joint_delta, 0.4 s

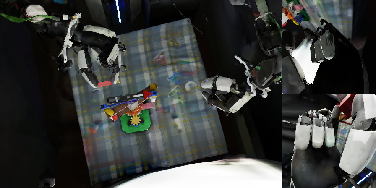R joints -3 -38 34 -99 15 -52, 448 -103 291, 76 0 -65, -4 -100 -5, 32, tips 39 103 72, 40 45 78, 22 77 8, 37 76 -6, 51 75 -20. L joints 11 -77 127 -38 65 36, 512 194 145, -7 -99 -10, 51 5 -86, 24, tips 45 -94 67, 42 -43 69, 27 -70 9, 41 -69 -5, 55 -66 -17. Camera 666 -52 1104, -19 5 -98, 23 97 0

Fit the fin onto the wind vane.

R500489537432506442485t500500500i500500500 L500500500500500500506t500500500i500500500
